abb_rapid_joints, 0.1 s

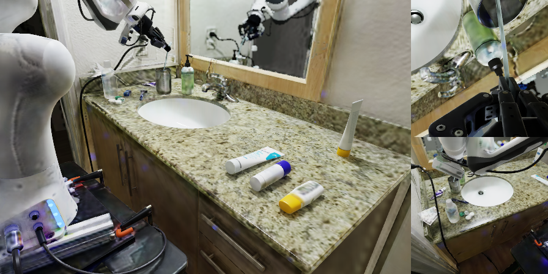R joints 42 28 -7 -91 -52 133 119, 688 375 212, 68 -27 -68, 63 69 36, 6. Camera -98 -579 373, 66 61 -43, 68 -73 2
MoveAbsJ [42.4,27.9,-6.7,-91.0,-51.5,133.3,119.3], vmax, fine, tool0;
g_MoveTo 5.9;

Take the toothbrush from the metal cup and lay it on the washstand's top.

MoveAbsJ [41.8,21.3,-5.8,-94.0,-48.3,131.2,113.8], vmax, fine, tool0;
g_MoveTo 0.0;
